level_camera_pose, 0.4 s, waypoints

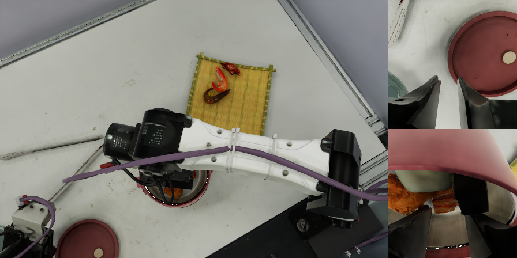R -5 646 93, 2 100 0, 11 0 99, 42. L -311 699 -74, 13 90 41, 96 -1 -27, 22. Camera 775, 1 96 27, 100 -1 0
R499662273502600500511500599042 L422675232513590541596499473022

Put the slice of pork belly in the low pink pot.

R500644273483599502512500599041
